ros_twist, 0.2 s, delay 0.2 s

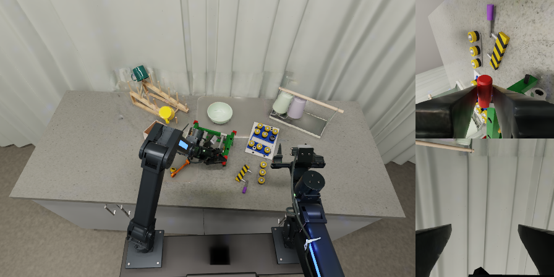R 268 -269 354, 99 -6 -8, 6 100 -4, 86. L 349 -42 115, -1 -82 -57, 20 55 -81, 18. Camera -164 44 1059, 56 -2 -83, -3 -100 0

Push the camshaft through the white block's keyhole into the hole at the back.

right_twist: {linear: {x: 0.000, y: 0.000, z: 0.000}, angular: {x: 0.00, y: 0.00, z: 0.00}}
right_gripper: {position: 0.086}
left_twist: {linear: {x: -0.007, y: -0.021, z: -0.042}, angular: {x: 0.44, y: -0.17, z: 0.02}}
left_gripper: {position: 0.014}
